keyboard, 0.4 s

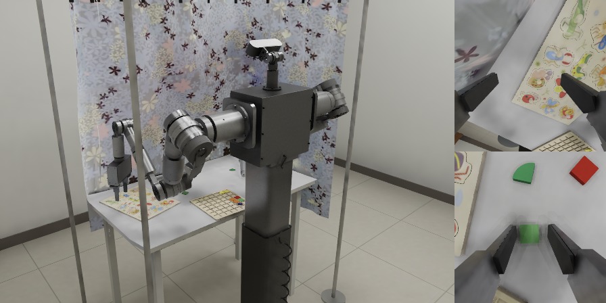R -207 839 1780, -36 92 14, 39 1 92, 35. L -460 768 1569, -3 100 1, 16 0 99, 80. Camera 868, 0 34 94, 100 0 0

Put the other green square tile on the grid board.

R> a5 f12 s2 x1
